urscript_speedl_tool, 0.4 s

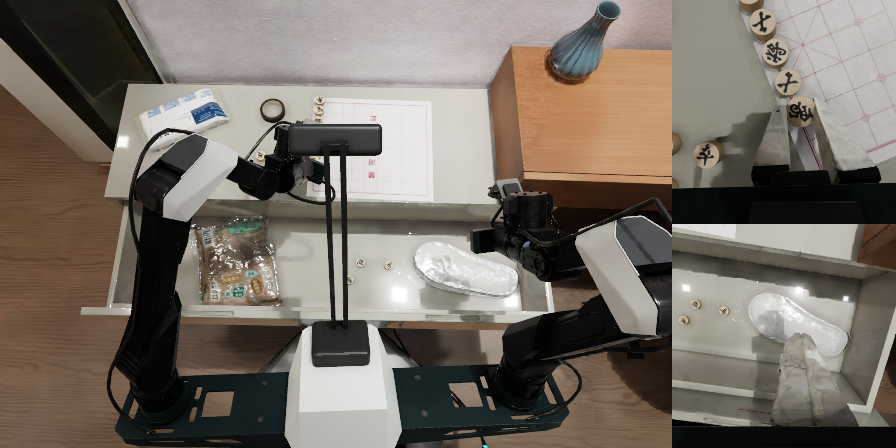R 307 859 273, -6 88 47, 99 0 12, 0. L -64 913 466, 27 76 59, 91 0 -41, 23. Camera 1230, -1 95 32, 100 1 0

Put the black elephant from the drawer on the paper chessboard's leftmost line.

speedl(in_tool([0.000, 0.000, 0.000, 0.00, 0.00, 0.00]), a=5) # right
rq_move(255) # right
speedl(in_tool([-0.003, 0.001, 0.001, 0.00, 0.00, 0.00]), a=5) # left
rq_move(222) # left
